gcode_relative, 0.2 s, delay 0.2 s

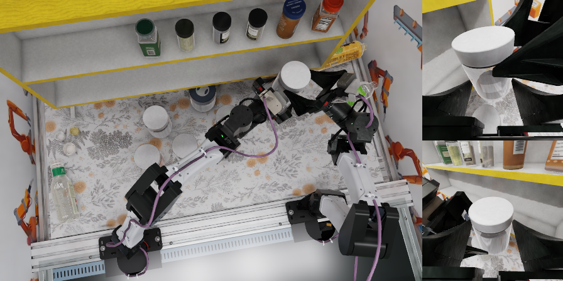R 343 -257 279, 77 60 20, 63 -78 -8, 82. L 347 -230 224, 49 -87 6, -86 -49 -14, 82. Camera 36 42 1130, 22 -4 -98, -18 -98 0

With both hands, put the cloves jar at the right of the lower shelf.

T1 G91 G1 X22.6 Y-0.8 Z-4.1 A0.0 B0.0 C0.0 S65.7
T2 G91 G1 X22.7 Y-0.6 Z-3.8 A0.0 B0.0 C0.0 S66.1
